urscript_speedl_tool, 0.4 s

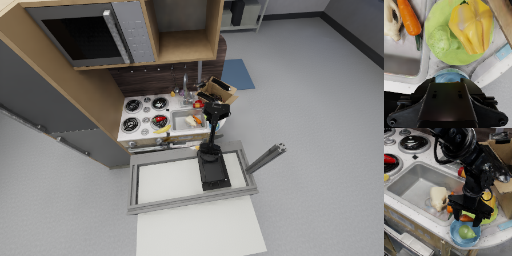R 131 812 534, 0 100 1, 96 0 27, 34. Camera 926, -1 86 51, 100 1 0

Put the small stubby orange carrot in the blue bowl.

speedl(in_tool([-0.004, 0.003, 0.003, -0.01, 0.00, 0.01]), a=5)
rq_move(106)
